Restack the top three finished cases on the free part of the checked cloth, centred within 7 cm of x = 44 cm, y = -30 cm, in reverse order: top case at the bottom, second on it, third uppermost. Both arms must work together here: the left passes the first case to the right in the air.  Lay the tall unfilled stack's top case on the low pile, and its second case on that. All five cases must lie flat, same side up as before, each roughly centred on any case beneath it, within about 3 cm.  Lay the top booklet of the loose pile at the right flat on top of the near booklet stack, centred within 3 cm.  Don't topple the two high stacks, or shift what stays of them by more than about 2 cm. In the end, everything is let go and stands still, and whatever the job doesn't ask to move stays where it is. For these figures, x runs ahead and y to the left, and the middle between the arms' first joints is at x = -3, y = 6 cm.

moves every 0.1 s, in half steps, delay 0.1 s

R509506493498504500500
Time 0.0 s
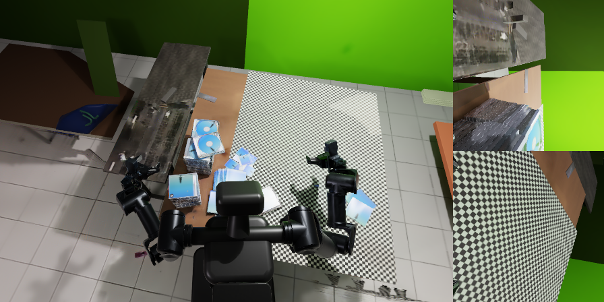C560 R615787421469556577592497539107e611774303 L401790416536527589593499463107e432787301

R519510486498508500500
R534520473494514500500
R545530462492518501500
R553532458492520501500
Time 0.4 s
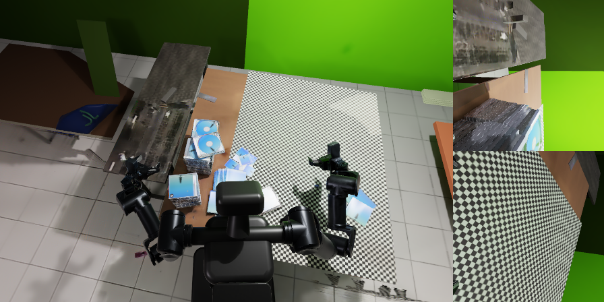C560 R621790417476558577595498531107e610774300 L401790416536527589593499463107e432787301

R552534454490522503500
R552532454490522501500
R553532456492520501500
R553534456492520501500
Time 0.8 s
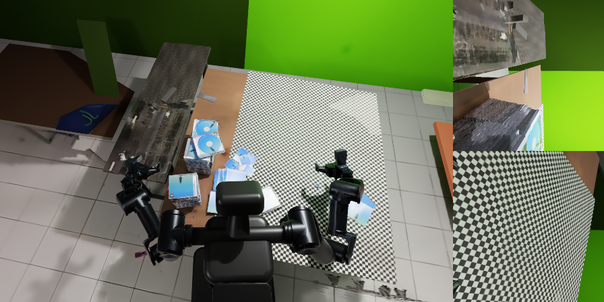C560 R632795408487563577599501517107e608776295 L401790416536527589593499463107e432787301

R555536456490522503500
R555534456490522503500
R555532456490522501500
R553534456490522501500
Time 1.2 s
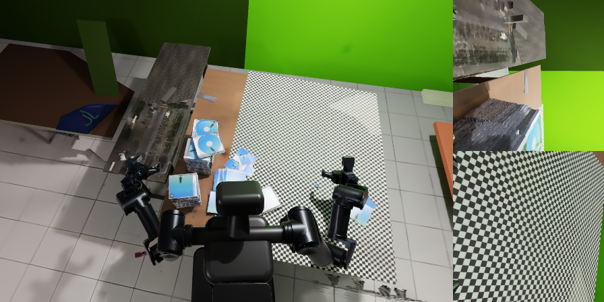C560 R641801401496567574600502503107e606776292 L401790416536527589593499463107e432787301

R553534456492522501500
R552534454492522503500
R552534454490522503500
R555532456490522501500
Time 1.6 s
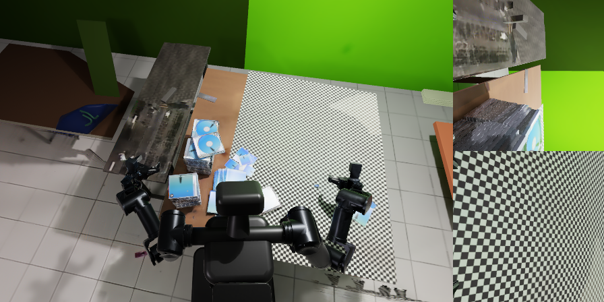C560 R652807392507571570599502488107e605777290 L401790416536527589593499463107e432787301

R553532456490520501500
R553532456492520503500
R555532456492522501500
R553532456490522501500
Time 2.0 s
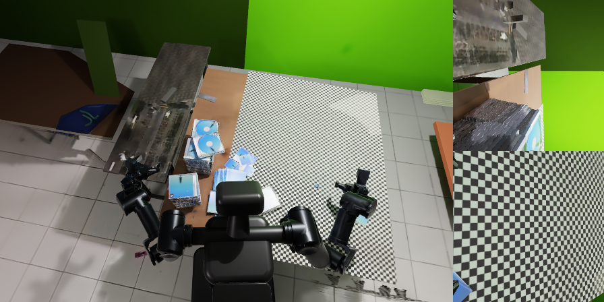C560 R665814382518576562596501471107e605777290 L401790416536527589593499463107e432787301

R551530458492522503500
R553528460492522503500
R547526464492520501500
R532516477496512500500
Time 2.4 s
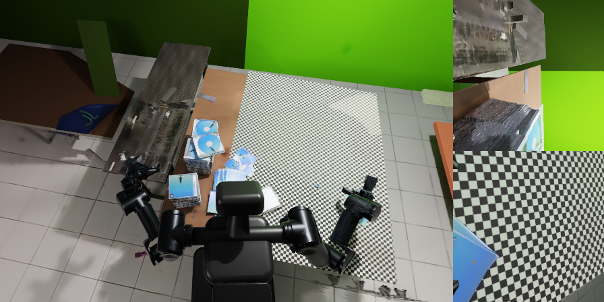C560 R675820374526580554590500457107e605777292 L401790416536527589593499463107e432787301

R525512482498510500500
R527512482496510500500
R523512482496510500500
R521508486498508500500
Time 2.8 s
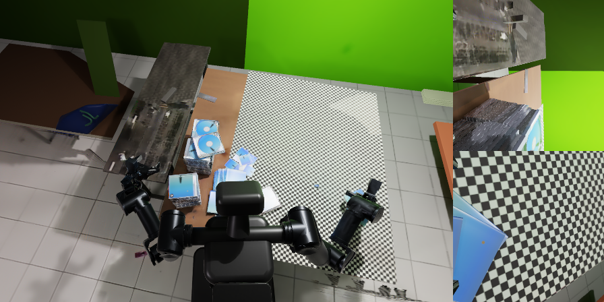C560 R679823370528581551588499452107e605777293 L401790416536527589593499463107e432787301

R515506489
R511504493498504500500
R509502493
R510504495498504500500
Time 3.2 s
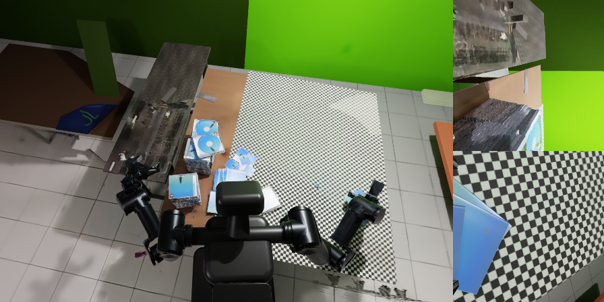C560 R681824368530582549586499449107e606777293 L401790416536527589593499463107e432787301

R511504493
R511504493498504500500
R509502493
R506500498
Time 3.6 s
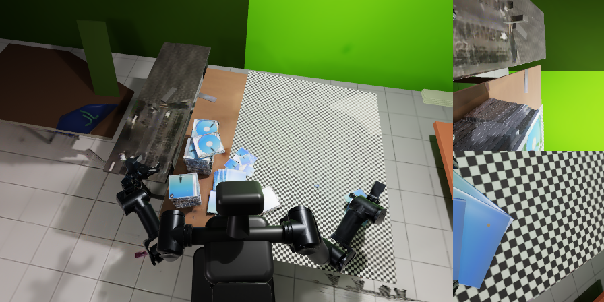C560 R683825367531583547585498447107e606777294 L401790416536527589593499463107e432787301

R504500500
hold
hold
hold
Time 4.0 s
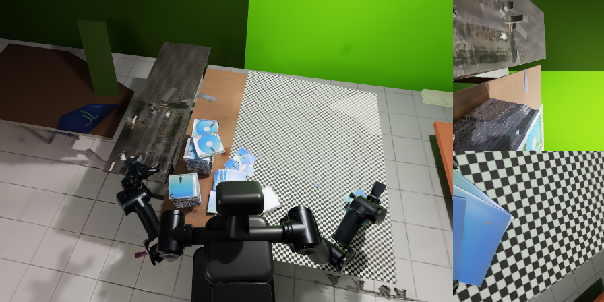C560 R684825366531583547585498447107e606777294 L401790416536527589593499463107e432787301

R504500502500502500490
R508504503500504500490
R513510509500506500471
R515514513502506500476
R513516517502506500461
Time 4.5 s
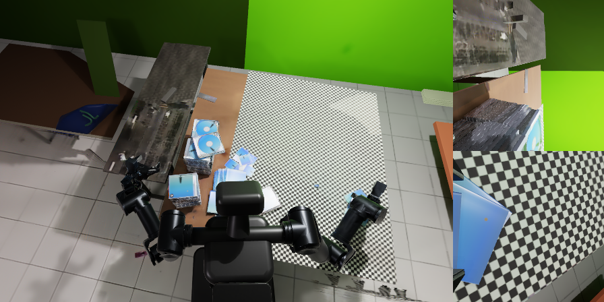C560 R686827368533583546583498444079e607777297 L401790416536527589593499463107e432787301

R513516513500506500474
R507510511500504500484
R509508509500504500477
R509510509500504500479
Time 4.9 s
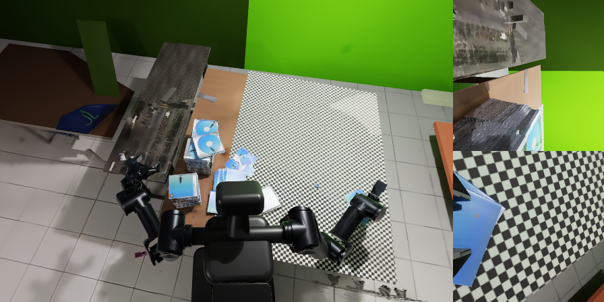C560 R688830370535583545581498441047e607777300 L401790416536527589593499463107e432787301

R507510507500504500486
R504504506
R502508504500500500494
R502512504500500500495
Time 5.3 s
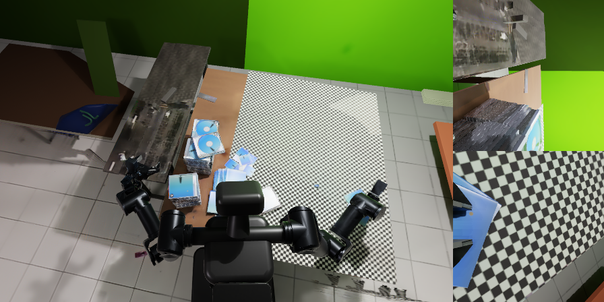C560 R689831371535582544580498440033e607777302 L401790416536527589593499463107e432787301

R502510502
R500508502
R500508500
R498506500
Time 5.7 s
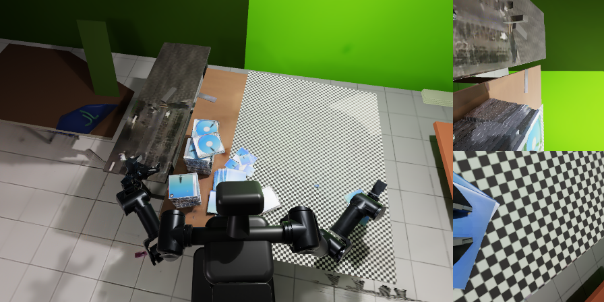C560 R690832371536582545580498440029e607777303 L401790416536527589593499463107e432787301

R496506498
R496506498
R496506498
R496506498
R496506498
R496506498
R496506498
R496506498
R496506498
R496506498
R496506498
R496506498
R494506494
R491504491
R487504483
R484506475500498502500
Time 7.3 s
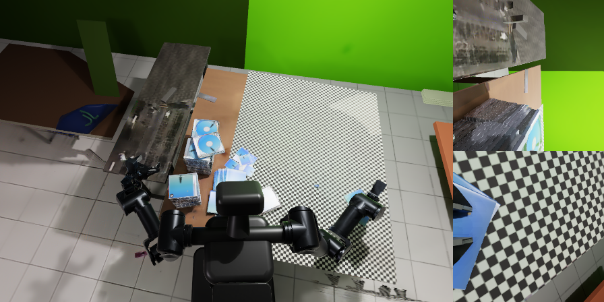C560 R689832370536582544580498440029e606777301 L401790416536527589593499463107e432787301

R482506473500494502500
R480506474498490500500
R480506474498488500500
R480506474498486500500
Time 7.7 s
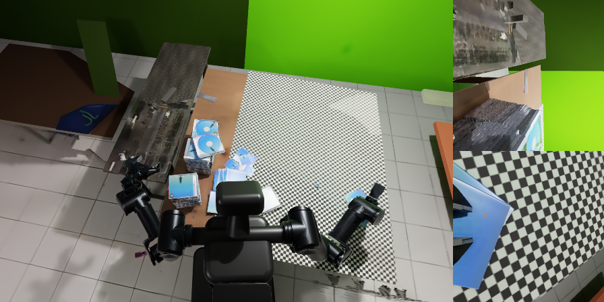C560 R686832367532582547584498445029e605778296 L401790416536527589593499463107e432787301

R482506473498486500500
R482506471498486500500
R482506471498488500500
R484504471498488500500
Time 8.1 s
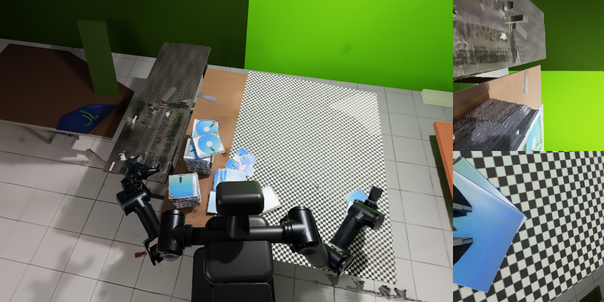C560 R683832363528582549588498453029e604777289 L401790416536527589593499463107e432787301

R484504471498486500500
R484504469498486500500
R486504469498488500500
R486504469500488500500
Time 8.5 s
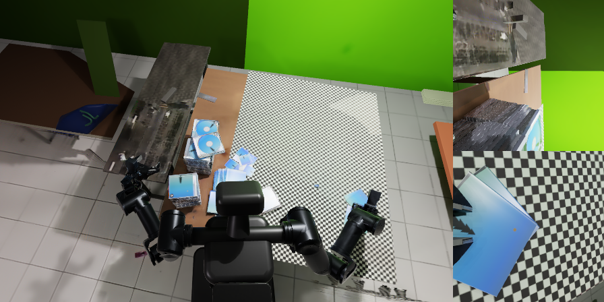C560 R679832359523582552592498462029e604776282 L401790416536527589593499463107e432787301

R488504471500486500500
R487504469498486500500
R487504469498488500500
R489506469498488500500
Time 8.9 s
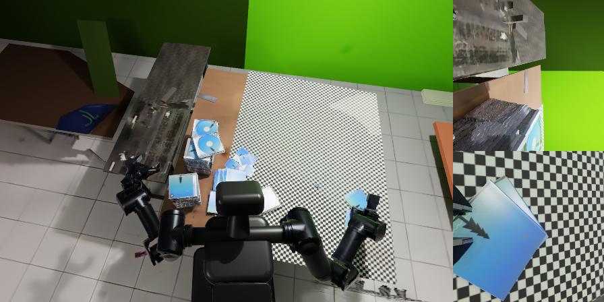C560 R676832354518582554596498472029e603774275 L401790416536527589593499463107e432787301

R490506471498488500500
R489506469498490500500
R489506469498490502500
R489506469498488502500
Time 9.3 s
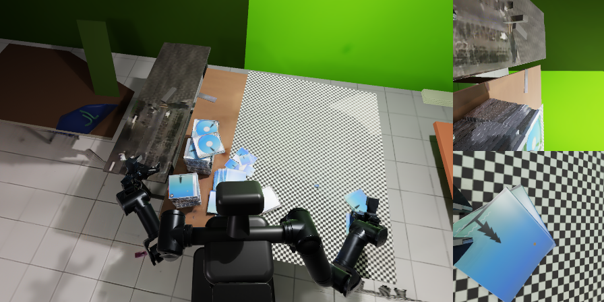C560 R674833349513582555598498480029e603771270 L401790416536527589593499463107e432787301

R494504470498488500500
R496504470498490500500
R496504476498494500500
R498504478
